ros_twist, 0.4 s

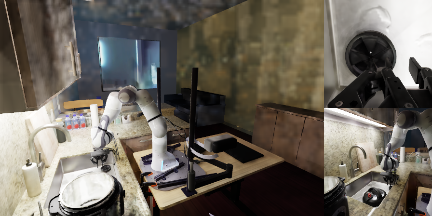R 430 -250 50, 1 1 -100, 100 2 1, 31. Camera 448 1038 834, -40 -89 -24, -91 41 0

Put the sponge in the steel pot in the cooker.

twist: {linear: {x: 0.039, y: -0.012, z: 0.164}, angular: {x: -0.03, y: 0.02, z: 0.00}}
gripper: {position: 0.083}
